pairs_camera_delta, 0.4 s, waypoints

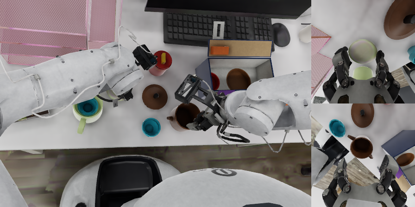R 122 25 794, -40 7 91, 57 -76 31, 101. L -111 -51 857, -10 11 99, 60 80 -2, 76. Camera 851, 24 -21 -95

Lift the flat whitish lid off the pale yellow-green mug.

R: position x=-8 y=+6 z=+8 rotation rx=-0.9 ry=+0.8 rz=+1.2 grip=+1 | L: position x=+0 y=+1 z=+6 rotation rx=-0.1 ry=+0.1 rz=+0.2 grip=-42
